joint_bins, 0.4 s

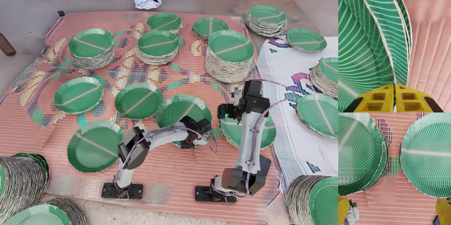R joints -14 79 97 -82 -7 -10, 285 -279 299, 46 1 -89, -3 -100 -2, 94. L joints -59 109 88 -61 -16 30, 240 -81 106, 30 2 -95, -95 -3 -30, 2. Camera -185 -5 982, 57 2 -82, 3 -100 0

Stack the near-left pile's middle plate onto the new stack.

128 128 128 128 128 128 255 128 130 122 136 128 128 0
